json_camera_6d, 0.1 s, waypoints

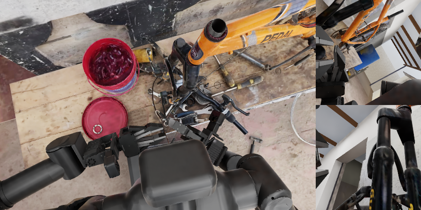R 51 62 682, -73 -49 -48, -44 -20 87, 35. L 5 83 659, 95 -30 0, 28 89 36, 23. Camera 969, 0 -17 -99
{"right": {"position": [0.051, 0.062, 0.682], "rotation": [0.522, -0.850, 0.076, -0.445, -0.195, 0.874], "gripper": 0.035}, "left": {"position": [0.005, 0.083, 0.659], "rotation": [0.109, 0.341, -0.934, 0.283, 0.889, 0.359], "gripper": 0.023}}

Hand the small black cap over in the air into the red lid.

{"right": {"position": [0.051, 0.062, 0.682], "rotation": [0.528, -0.846, 0.074, -0.446, -0.202, 0.872], "gripper": 0.036}, "left": {"position": [-0.047, 0.046, 0.731], "rotation": [0.305, 0.225, -0.925, 0.313, 0.894, 0.320], "gripper": 0.000}}
